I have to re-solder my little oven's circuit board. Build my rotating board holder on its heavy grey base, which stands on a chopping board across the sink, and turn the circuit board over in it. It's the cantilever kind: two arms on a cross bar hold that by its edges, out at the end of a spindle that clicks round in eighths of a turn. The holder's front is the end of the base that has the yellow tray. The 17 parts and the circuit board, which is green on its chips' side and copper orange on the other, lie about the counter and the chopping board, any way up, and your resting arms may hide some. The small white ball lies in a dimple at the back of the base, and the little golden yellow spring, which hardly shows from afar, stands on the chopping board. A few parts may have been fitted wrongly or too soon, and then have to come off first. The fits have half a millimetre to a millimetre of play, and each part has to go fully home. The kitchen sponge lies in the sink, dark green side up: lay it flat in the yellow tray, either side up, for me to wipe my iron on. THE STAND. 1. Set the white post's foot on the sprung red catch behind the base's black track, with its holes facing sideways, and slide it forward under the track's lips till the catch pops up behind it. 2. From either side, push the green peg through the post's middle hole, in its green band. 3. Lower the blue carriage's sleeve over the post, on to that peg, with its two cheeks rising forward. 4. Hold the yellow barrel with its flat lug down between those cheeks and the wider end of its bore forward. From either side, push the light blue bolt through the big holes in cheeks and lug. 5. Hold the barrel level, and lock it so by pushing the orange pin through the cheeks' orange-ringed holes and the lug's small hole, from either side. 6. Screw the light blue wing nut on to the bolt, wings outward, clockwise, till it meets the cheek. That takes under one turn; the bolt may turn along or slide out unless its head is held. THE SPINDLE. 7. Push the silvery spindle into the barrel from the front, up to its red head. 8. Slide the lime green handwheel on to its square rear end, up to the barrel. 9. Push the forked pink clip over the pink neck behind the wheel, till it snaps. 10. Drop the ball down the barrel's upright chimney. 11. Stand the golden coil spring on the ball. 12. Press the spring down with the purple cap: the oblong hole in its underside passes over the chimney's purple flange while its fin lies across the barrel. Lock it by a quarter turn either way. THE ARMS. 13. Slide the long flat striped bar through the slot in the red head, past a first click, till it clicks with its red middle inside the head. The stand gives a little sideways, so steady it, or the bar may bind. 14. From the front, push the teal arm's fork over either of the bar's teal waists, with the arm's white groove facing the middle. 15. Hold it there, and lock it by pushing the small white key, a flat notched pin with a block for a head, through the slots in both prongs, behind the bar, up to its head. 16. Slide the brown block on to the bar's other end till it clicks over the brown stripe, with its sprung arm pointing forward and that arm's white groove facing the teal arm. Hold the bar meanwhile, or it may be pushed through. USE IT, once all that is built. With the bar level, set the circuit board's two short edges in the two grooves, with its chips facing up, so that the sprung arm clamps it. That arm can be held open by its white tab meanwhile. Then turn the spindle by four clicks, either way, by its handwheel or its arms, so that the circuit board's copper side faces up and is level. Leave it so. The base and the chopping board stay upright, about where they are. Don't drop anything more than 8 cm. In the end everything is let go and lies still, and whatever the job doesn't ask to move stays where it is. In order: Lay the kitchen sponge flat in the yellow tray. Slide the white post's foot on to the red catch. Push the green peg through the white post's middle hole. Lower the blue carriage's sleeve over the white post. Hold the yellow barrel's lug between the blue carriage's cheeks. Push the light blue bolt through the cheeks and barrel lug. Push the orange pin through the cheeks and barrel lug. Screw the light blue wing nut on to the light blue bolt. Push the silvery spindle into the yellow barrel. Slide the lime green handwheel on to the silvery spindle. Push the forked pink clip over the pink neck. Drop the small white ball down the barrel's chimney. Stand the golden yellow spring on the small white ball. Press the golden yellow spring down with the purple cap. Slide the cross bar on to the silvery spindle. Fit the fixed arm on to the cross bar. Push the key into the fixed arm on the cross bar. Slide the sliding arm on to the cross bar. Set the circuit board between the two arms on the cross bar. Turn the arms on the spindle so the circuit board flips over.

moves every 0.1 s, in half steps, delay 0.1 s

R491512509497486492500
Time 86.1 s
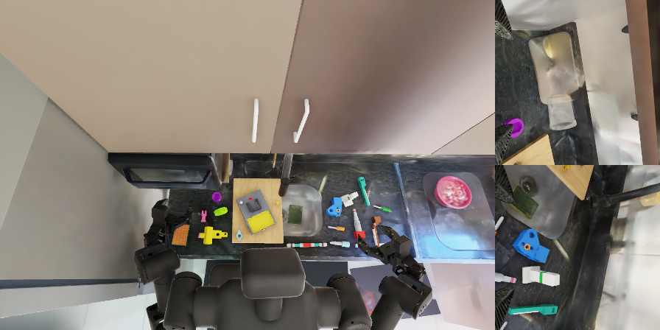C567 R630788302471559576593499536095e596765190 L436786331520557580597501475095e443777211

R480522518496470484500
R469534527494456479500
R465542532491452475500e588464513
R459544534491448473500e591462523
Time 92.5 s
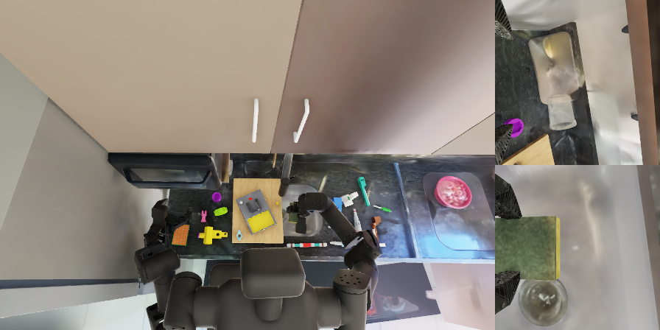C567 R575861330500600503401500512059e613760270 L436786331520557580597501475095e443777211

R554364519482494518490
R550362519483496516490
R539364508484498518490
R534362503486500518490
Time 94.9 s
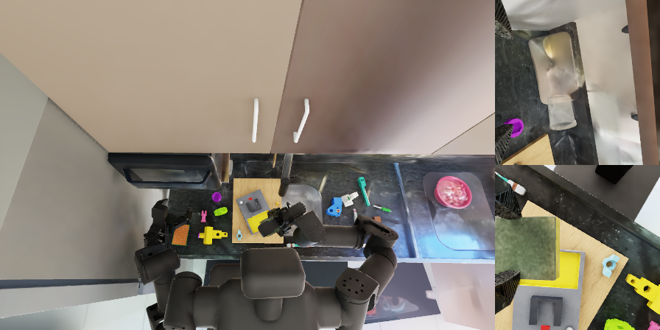C567 R535810307485599499454494588059e619747278 L436786331520557580597501475095e443777211

R444594544491514471490
R471566529494506482460e421498538
R485538510499502494467e470492519
R499512508502500498479
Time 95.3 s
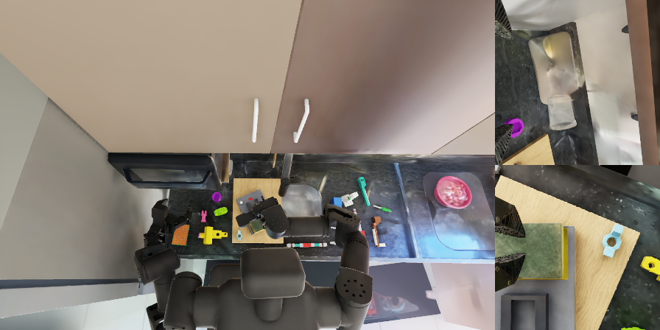C567 R525826313501600495461505592011e597752289 L436786331520557580597501475095e443777211

R502506502500500498490
R504504502
R504502502
hold
R504502502
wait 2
R504502498
R503502494
R503502494
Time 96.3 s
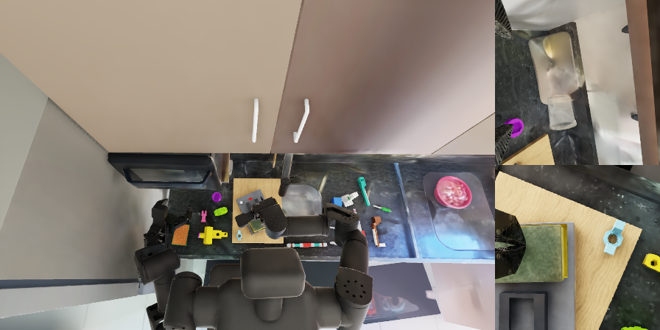C567 R526827313501600495461505592000e596751290 L436786331520557580597501475095e443777211

R503502492
R505504489
R505504489
R503504490e505492506
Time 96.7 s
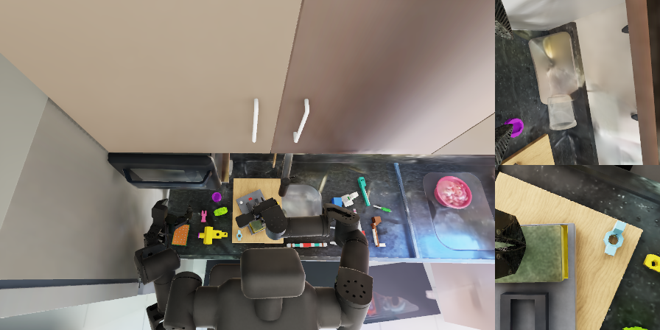C567 R526827312501600496461504592000e597751290 L436786331520557580597501475095e443777211

R503504492e503492506
R503500492
R501502492
R501502492
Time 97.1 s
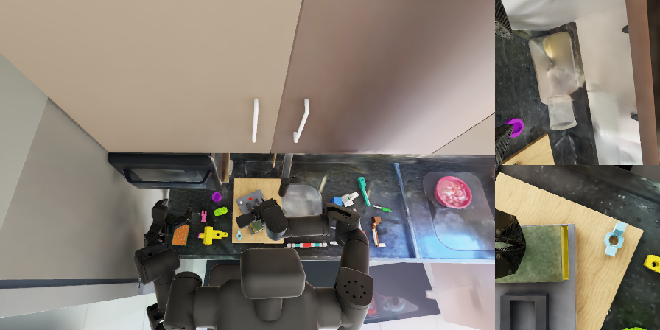C567 R526827312501600496461504592000e597750291 L436786331520557580597501475095e443777211

R501502492
R501502492
R501502492
R503502490
R505502485
R507504485
R505504485
R503504488
R503504490
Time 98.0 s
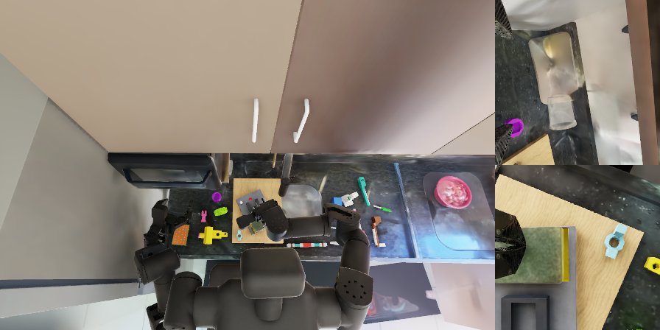C567 R527827312501600497461504592000e598750291 L436786331520557580597501475095e443777211

R503504490
R503504490
R503504490
R501504490
R501504490
R501504490
R501484490
R501466490
R520456498504492500514
R539454508514486501507
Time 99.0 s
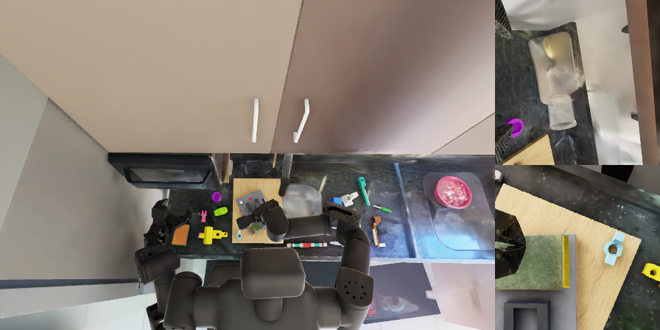C567 R528822310502600496459504591001e602747290 L436786331520557580597501475095e443777211

R586472511526472497510
R618488514534462497505
R642498510533460493512
R644500510533462491509
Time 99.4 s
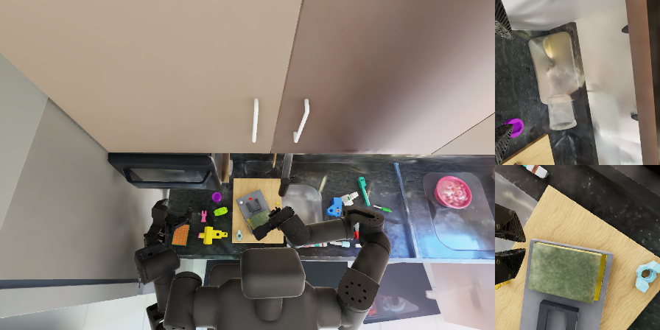C567 R547819313501598519438486577012e621737282 L436786331520557580597501475095e443777211

R644502510533462491513
R646502509531464489509
R650504511529466485512
R648504515529464485508
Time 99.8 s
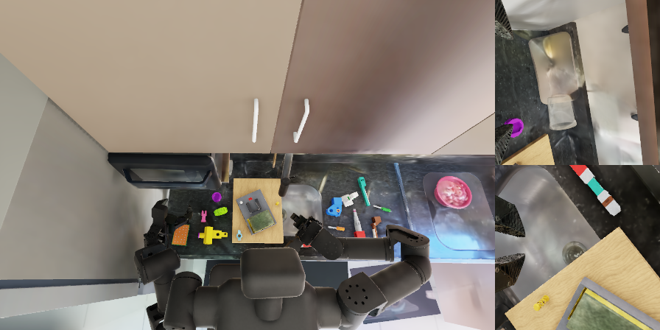C567 R573820316498591542417475550026e642724260 L436786331520557580597501475095e443777211

R649506521526464483512
R651508523524466481509
R648508529524464481513
R646510532524464479509
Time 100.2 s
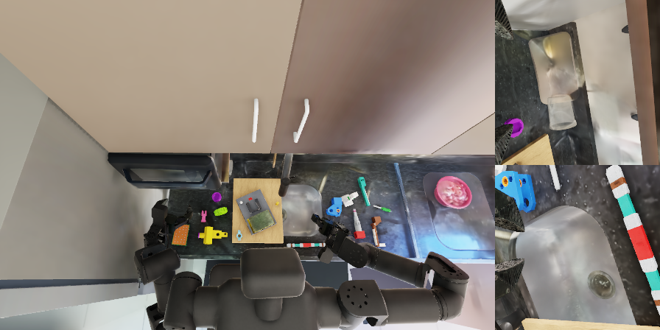C567 R599822320491582557404477518038e650713239 L436786331520557580597501475095e443777211

R645510540524462479510
R639512540524460479507
R637512543526458481500
R629512545526458481500
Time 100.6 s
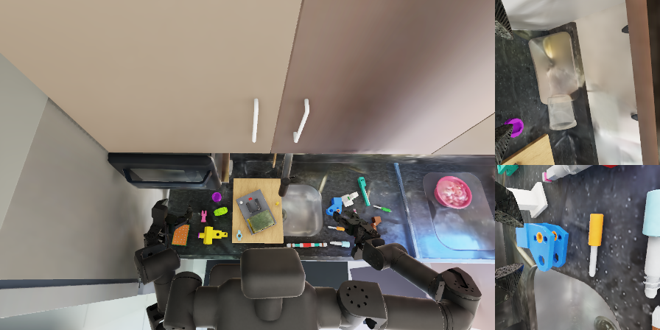C567 R625823329481571568402489484048e651710233 L436786331520557580597501475095e443777211

R600514534518468484500
R567512525513476489500
R527506513508488495500
R508506503
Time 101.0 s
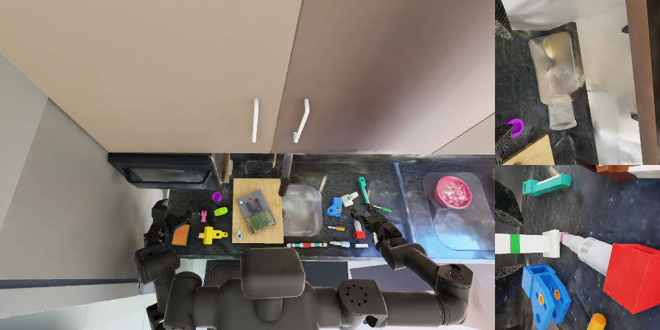C567 R641824335475565572406500467048e650713237 L436786331520557580597501475095e443777211

R494502501
R496500502
R496500502
R496500502
R498498502
R498498502
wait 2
R492514517
R485528532
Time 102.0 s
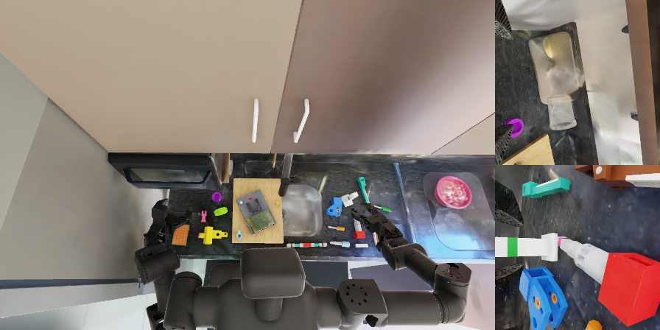C567 R641825336475565572406500467048e650715240 L436786331520557580597501475095e443777211

R482530536
R485528530500496500500
R488522525
R490522519
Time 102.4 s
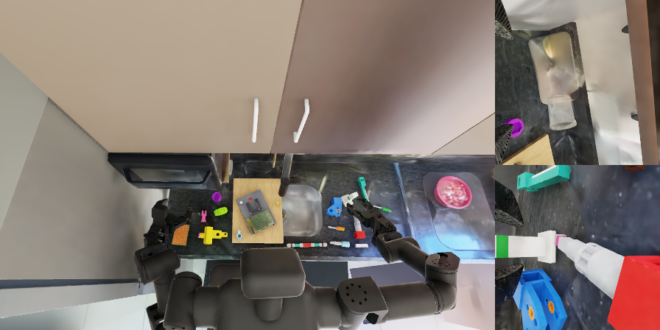C567 R638830342474564572406500466048e649718246 L436786331520557580597501475095e443777211

R493514511
R498506502
R502502498500502500460
R502502498500502500460
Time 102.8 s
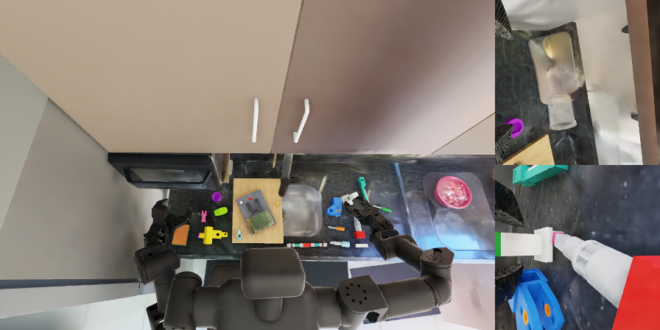C567 R637832344474564572406500466040e648720249 L436786331520557580597501475095e443777211

R502502498498500500461
R500502498498500500474
R502502498500500500474
R502502498500500500474
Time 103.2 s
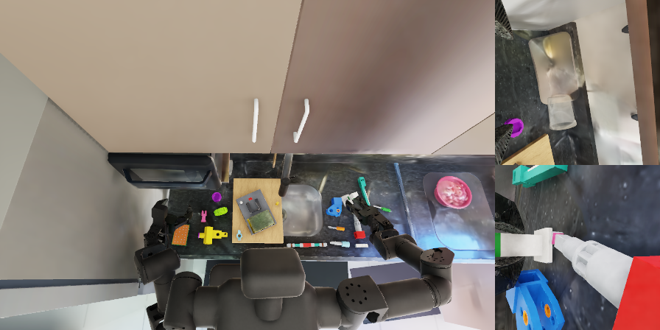C567 R637832344474565572406500466028e648720249 L436786331520557580597501475095e443777211

hold
hold
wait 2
R500478500
R500456500
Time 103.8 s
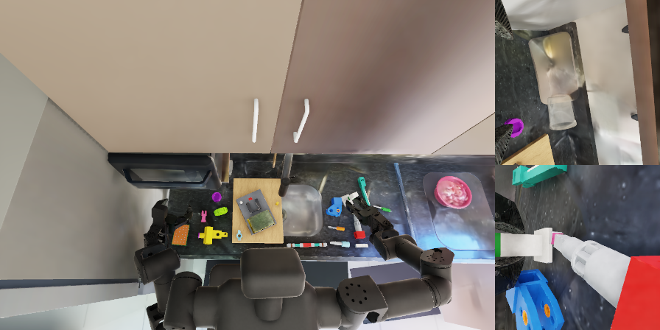C567 R637832343474566571406499466028e648719247 L436786331520557580597501475095e443777211

R495430509
R488414521
R463416528506498499490
R443420530508498497490
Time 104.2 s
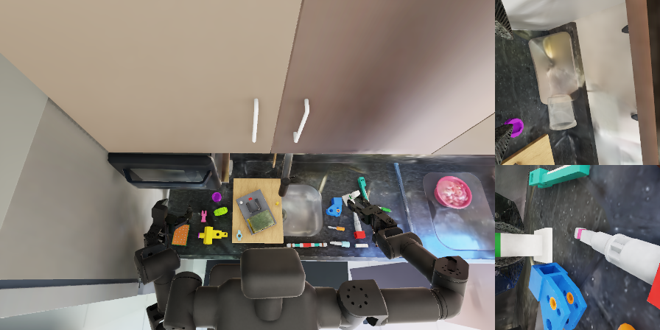C567 R634820343474567570406500466028e650713240 L436786331520557580597501475095e443777211

R404430522508496499490
R383436512506496499490
R365450501504494502490
R361458500504494502490
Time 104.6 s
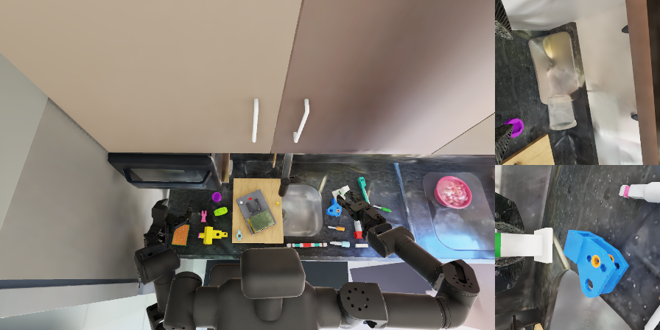C567 R613810345474565571407502464028e650711238 L436786331520557580597501475095e443777211

R359474494502496502490
R353480493502494504490
R350488491502494504490
R352494489500494504490
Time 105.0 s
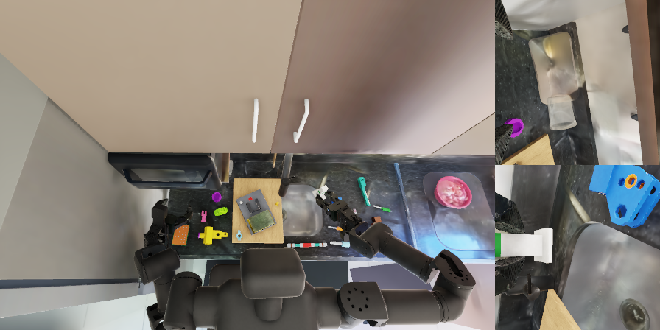C567 R590807344474565571407503463028e650713243 L436786331520557580597501475095e443777211

R348500487499494506490
R350502489500494504490e471562571
R349504493500494504490e459576574
R348512489499496506490
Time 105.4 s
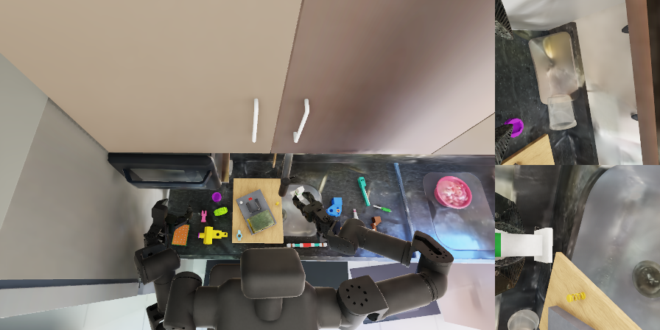C567 R560807343472564571408503461028e643723260 L436786331520557580597501475095e443777211

R349516493496496504490
R352510505498496504490
R353508515500496504490
R353510521e400572568
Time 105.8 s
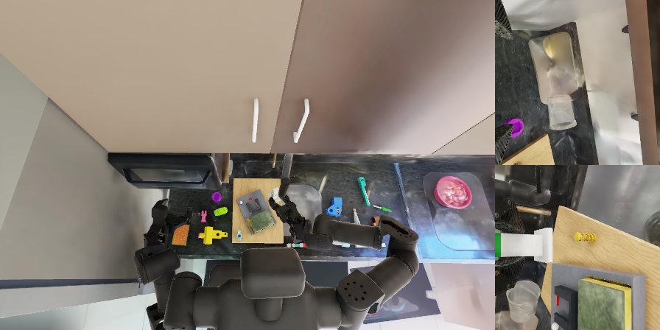C567 R533810343470566569408501460028e629736275 L436786331520557580597501475095e443777211

R360508528e397566557
R368510531
R418522522498498504490
R461532510
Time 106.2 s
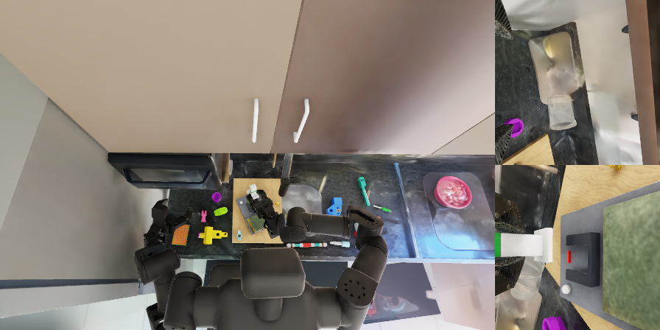C567 R509814348468566568409499458028e613746285 L436786331520557580597501475095e443777211

R495534507
R496528500
R498512502
hold
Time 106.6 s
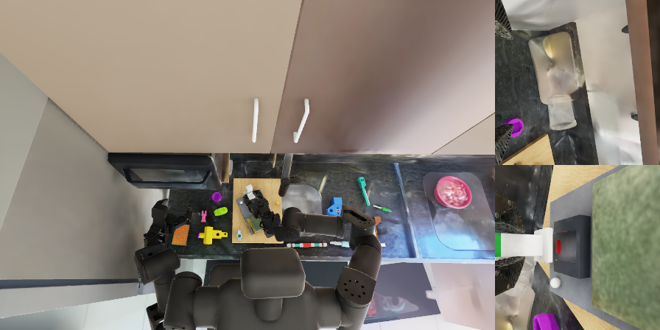C567 R509819348468566568409500458028e609749286 L436786331520557580597501475095e443777211

R496496502
R496496504
R498496504
R500496502
